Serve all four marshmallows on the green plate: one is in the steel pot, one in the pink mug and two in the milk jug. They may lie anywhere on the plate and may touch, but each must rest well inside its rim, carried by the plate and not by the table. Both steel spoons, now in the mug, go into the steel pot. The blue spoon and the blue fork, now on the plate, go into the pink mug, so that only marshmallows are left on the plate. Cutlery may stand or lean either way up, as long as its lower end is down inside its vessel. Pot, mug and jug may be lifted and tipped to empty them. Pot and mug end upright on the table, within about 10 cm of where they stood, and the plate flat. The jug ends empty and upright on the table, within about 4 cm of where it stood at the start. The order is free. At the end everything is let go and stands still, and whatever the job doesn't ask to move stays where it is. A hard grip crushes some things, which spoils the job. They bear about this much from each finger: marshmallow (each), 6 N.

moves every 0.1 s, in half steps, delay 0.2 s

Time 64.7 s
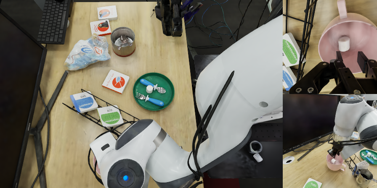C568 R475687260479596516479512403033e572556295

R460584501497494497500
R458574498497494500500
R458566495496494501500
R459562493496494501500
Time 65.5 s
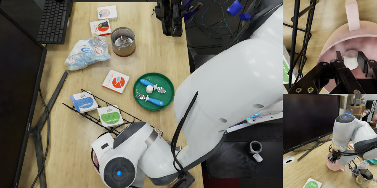C568 R474703263482597517480513403033e564563292

R472520492
R474518492497496503492
R474518492497496503492
R477518495497496503495
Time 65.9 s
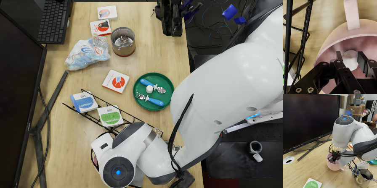C568 R473704263482597517480513403030e563565291

R483514497
R489510497
R494504497
hold
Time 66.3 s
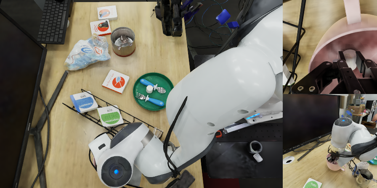C568 R470706263480597515481512402025e561566291

R503502497
R506502497
R506502497
R508484494
R513468493
R515446490
R520426488
R523398491
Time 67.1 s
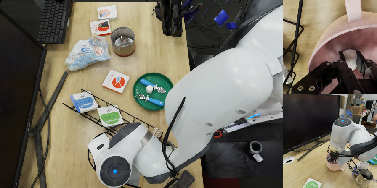C568 R469706262480597515482511402025e562566291

R528378500
R531374505
R535378509501502493500
R537412511501504493500
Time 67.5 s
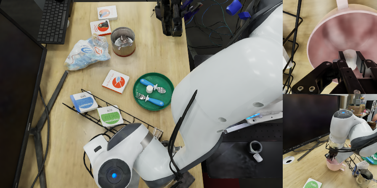C568 R468694259477596515482511402025e566562293

R538444512501504493500
R538472512500502492500
R538484512500502492500
R536486512498502493500
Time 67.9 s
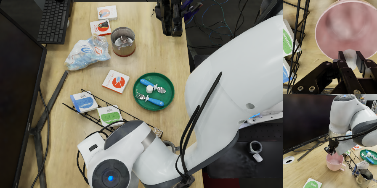C568 R468684259477596515482511402025e570557295

R531484511500504494500
R527482510
R520482505
R513488504
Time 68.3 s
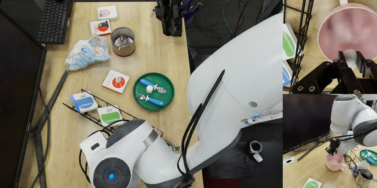C568 R471684260480597515482512402025e571556295

R504496501
hold
R497506500
R496506499
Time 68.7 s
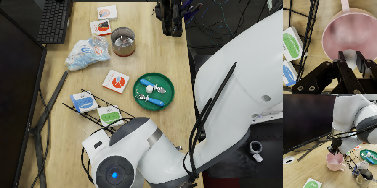C568 R473682261480597515481512402025e574555296

R494504497
R494504497
R494504497
R494504497
R494504497
R494504497
R494504497
R493504496
R493502496
R493500496
R493500496
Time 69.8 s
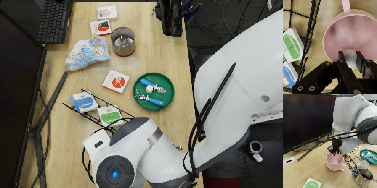C568 R473683261481597516481512403025e573555296

R494500497
hold
hold
hold
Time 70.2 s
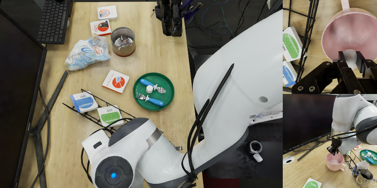C568 R472683261481597516481512402025e573555296

hold
R510476513499494499500
R519452524499490496500
R535446548498484493500
R553444569498482493500
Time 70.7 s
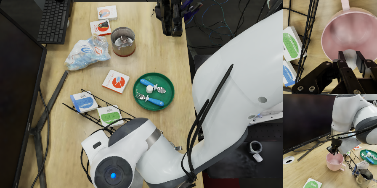C568 R472682261480597515483512402025e574554297

R568454580500484492500
R582468585500484492500
R587480585497482492500
R584486580497482492500
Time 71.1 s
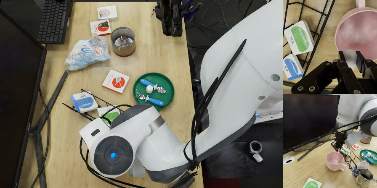C568 R475676270482597513491512401025e578551301

R583492581496482493500
R582496582496482493500
R576498577496482496500
R576502580496482496500
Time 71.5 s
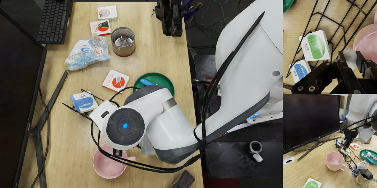C568 R482676280485598512500512401025e584547306

R576504582496482496500
R573504577496484496500
R573506577496484496500
R575508578494482497500
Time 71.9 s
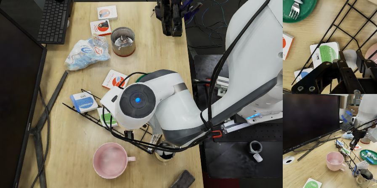C568 R490679293488599510510511401025e590545310

R572508573494482497500
R572510575494482497500
R573510577496482496500
R569510570494484497500
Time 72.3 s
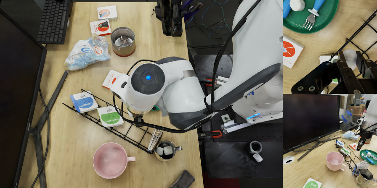C568 R498682304490599507519509402025e593543313

R570512571494484497500
R570514571494482497500
R567514566494482497500
R566516567494482497500
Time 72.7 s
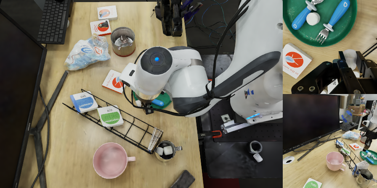C568 R505685315493600506527507404025e596542316

R567518568494482497500
R564518563496484499500
R564520566496484499500
R566522564494482497500
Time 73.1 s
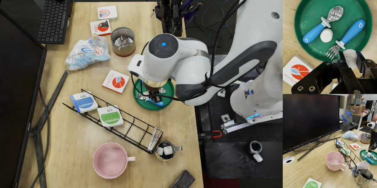C568 R512689324495600504535505406025e597542318

R562522560494484497500
R560528561494484497500
R556532557496484499500
R552536553497484497500
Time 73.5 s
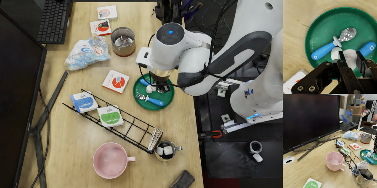C568 R520693336498600502544503410025e597542320

R539530538499490499500
R530532526499492499500
R523534517499494499500
R520534514
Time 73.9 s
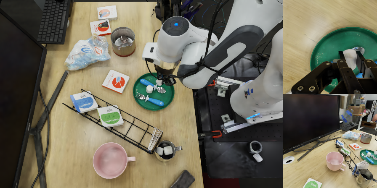C568 R525698343500600501549501413025e594543321

R519530512
R514526508
R510522504
R506522500
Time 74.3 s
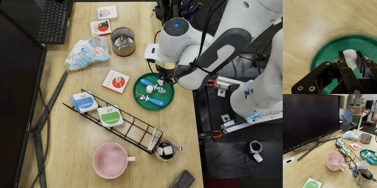C568 R527702344501600501551500414025e589544321

R504522499
R504522501
R504518504
R503512506499498501512
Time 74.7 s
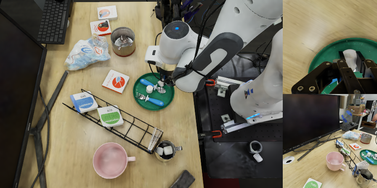C568 R527705344500600500551500414025e586546320

R503506506499498501512
R501502504500500503508
R501500504
hold
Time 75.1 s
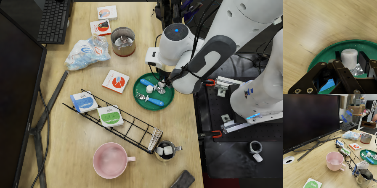C568 R527707344501600500552500414037e584546320

R504500501
R506500503
R506500500
R506500500
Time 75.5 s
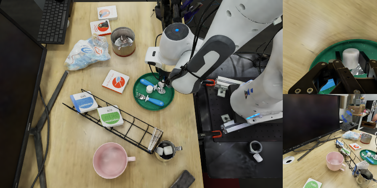C568 R527707345500600500551500414037e583546320

R504500499
R503500497
hold
hold
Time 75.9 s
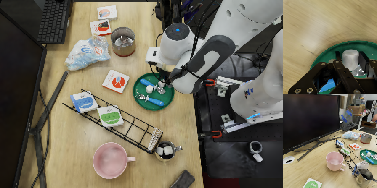C568 R528707345500600500551501414037e584546320

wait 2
R500474500
R500452500
R497440489500516500500
R500436472497532500500
R499444452496544499500
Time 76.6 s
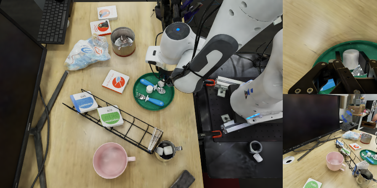C568 R526704346499600502551502414037e586545321

R499456443494550497500
R499466441496552496500
R496474441499554496500
R496480441499554496500
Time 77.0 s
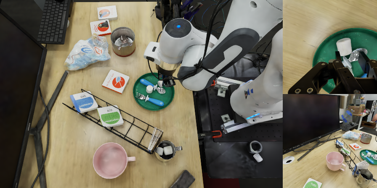C568 R524698340498600501531501405037e594543321

R496482441499556496500
R496486441499556496500
R495486442500554494500
R499488458500540494500
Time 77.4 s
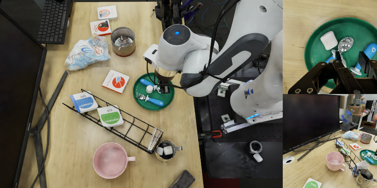C568 R522696332497600500505501400037e596542320

R497490463500536494500
R497492469500534494500
R494492469500532494500
R495494473501526493500
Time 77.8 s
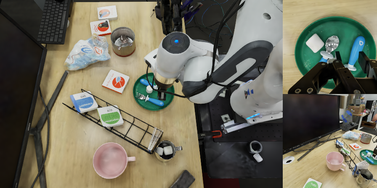C568 R522696327497600500486500401037e596542319

R495498476501524493500
R495502479501524493500
R497506480501524493500
R497510480501524493500
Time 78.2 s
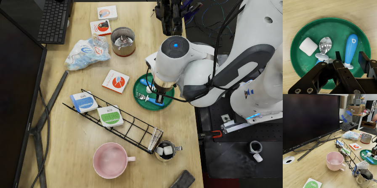C568 R521696323497600500475499403037e596542318

R496512482501522493500
R494510486501518493500
R494508489501512493500
R494506492500508494500
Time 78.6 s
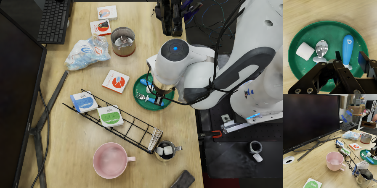C568 R521697321497600500467499406037e595543317

R496506493500506494500
R496506493500506494500
R496504493501504493500
R497504494501504493500
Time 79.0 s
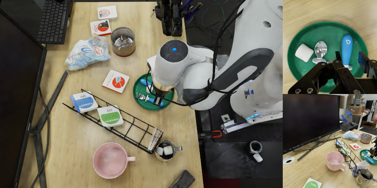C568 R521697321498600500465499406037e594543317

R497504497
hold
R501500504
R503500506
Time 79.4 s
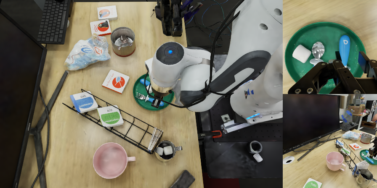C568 R520698320500600500463500407037e593543317

R504498504
R503498503
hold
hold
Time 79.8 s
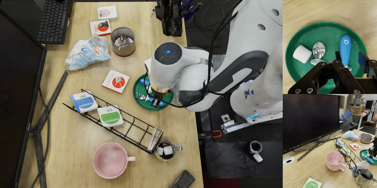C568 R520698320501600500463501407037e592543316

hold
hold
hold
hold
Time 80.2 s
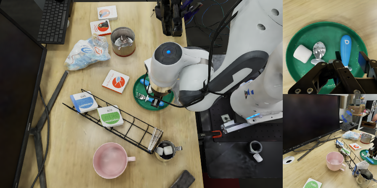C568 R520698321501600501463501407037e592543316

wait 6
R501520499499498501500
R501542499499494501500
R500556497500494503500
R496566499500492503500
R493568499500494503500
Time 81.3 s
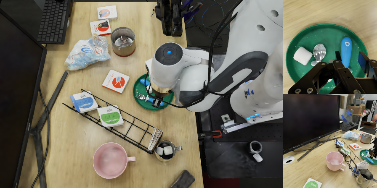C568 R521700320501600500464500407037e590544316

R490568502
R487552504
R485536507
R482524510
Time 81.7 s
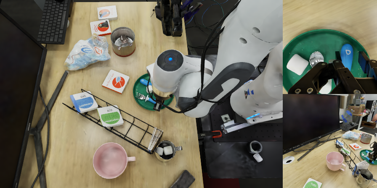C568 R523707319501600500465500406037e584546314

R480516509
R482514507500496503464
R482514507500496503464
R486514506501496501468
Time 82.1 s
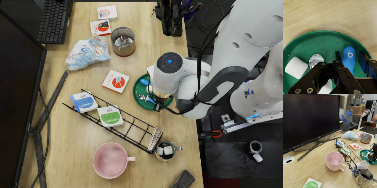C568 R522708320501600500465500406033e582547313

R490512504501498501478
R494512503501498501478
R496512504500500500478
R497512503
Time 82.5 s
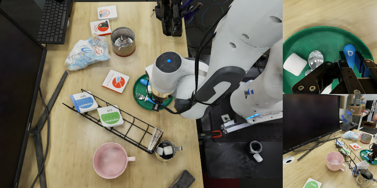C568 R521708320500600500466500406022e581548313

R497512503
R497512503
R497512503
R499496504
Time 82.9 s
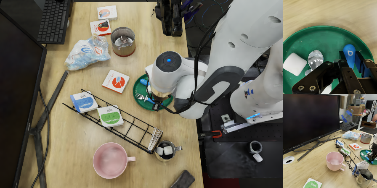C568 R521708320500600499466499406022e581548314

R500482503
R500456503
R501434501
R506416497
R510406493
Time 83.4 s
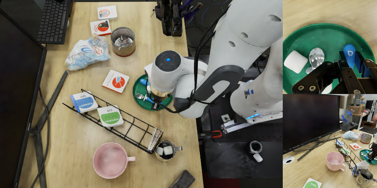C568 R519707321499600500467500406022e583547314

R514424491
R518448493
R523470491
R525484494
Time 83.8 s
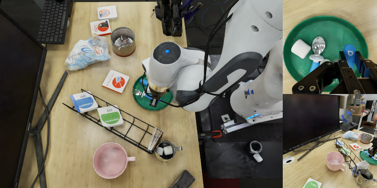C568 R517697321498600500467499406022e591544316

R525490494
R525490494
R520488494
R513488496
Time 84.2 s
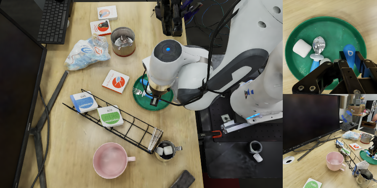C568 R519696321500600500467500406022e594543317

R506490497
R501496499
hold
hold
